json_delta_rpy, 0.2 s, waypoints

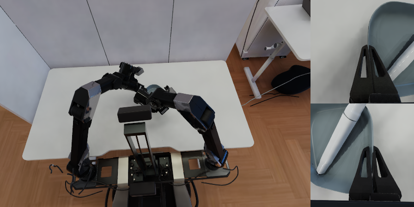R 298 -81 74, 54 -21 -82, -72 -62 -32, 5. L 395 2 72, 23 -65 -72, -70 -62 35, 3. Camera -160 -29 886, 49 -2 -87, -6 -100 -1

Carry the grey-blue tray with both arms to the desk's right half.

{"right": {"position": {"x": -3.6, "y": -29.8, "z": 8.4}, "rotation": {"roll": 1.8, "pitch": -1.5, "yaw": -0.5}, "grip": 0.00}, "left": {"position": {"x": -4.7, "y": -30.3, "z": 10.0}, "rotation": {"roll": -1.3, "pitch": -1.1, "yaw": -0.4}, "grip": 0.00}}
